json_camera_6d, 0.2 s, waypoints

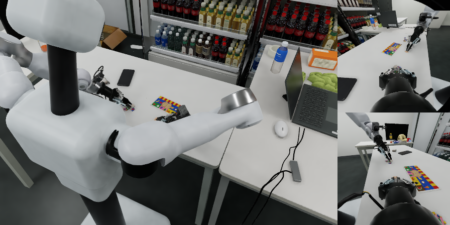R -58 34 1328, -65 -6 76, 66 -54 52, 10. L -211 -42 1384, 76 46 45, -5 74 -67, 18. Camera 978, 0 -70 -71
{"right": {"position": [-0.058, 0.034, 1.328], "rotation": [-0.373, -0.842, -0.389, 0.662, -0.536, 0.524], "gripper": 0.010}, "left": {"position": [-0.211, -0.042, 1.384], "rotation": [0.647, -0.488, -0.586, -0.049, 0.740, -0.670], "gripper": 0.018}}

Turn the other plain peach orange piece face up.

{"right": {"position": [-0.058, 0.034, 1.328], "rotation": [-0.373, -0.842, -0.389, 0.662, -0.535, 0.524], "gripper": 0.010}, "left": {"position": [-0.197, -0.053, 1.380], "rotation": [0.657, -0.437, -0.614, 0.003, 0.816, -0.578], "gripper": 0.015}}
